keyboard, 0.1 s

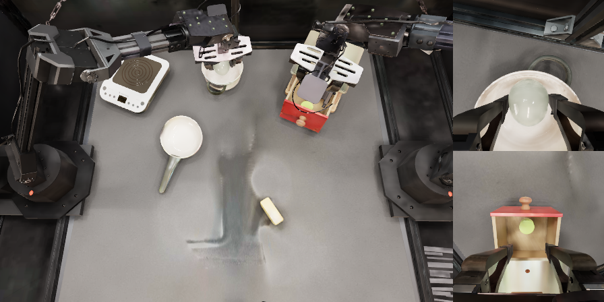R 196 638 399, -1 100 2, -90 -2 43, 47. L -34 733 535, -5 96 28, 98 0 19, 46. Camera 766, -2 94 35, 100 3 0

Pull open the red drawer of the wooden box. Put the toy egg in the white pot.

L> x45
